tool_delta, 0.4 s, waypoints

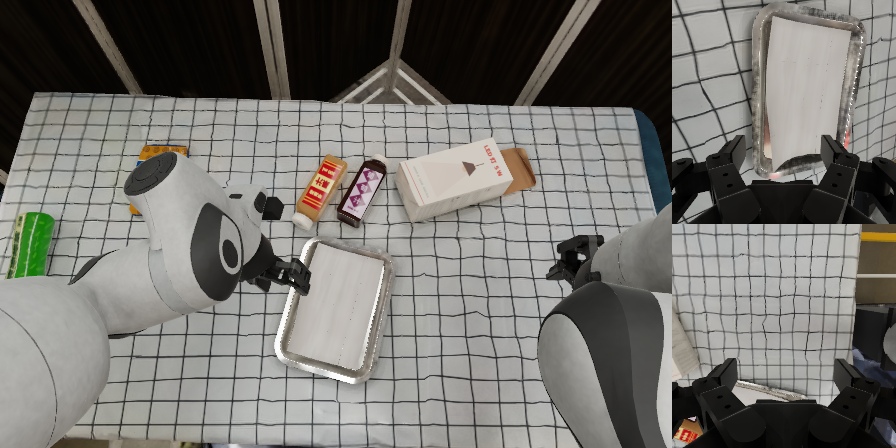R 283 563 104, 1 100 0, -1 0 -100, 85. L -80 749 182, 37 91 -17, 90 -40 -17, 66. Camera 872, 1 93 36, 100 -1 0

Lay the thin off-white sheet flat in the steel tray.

R500500500 L486498454502498498518
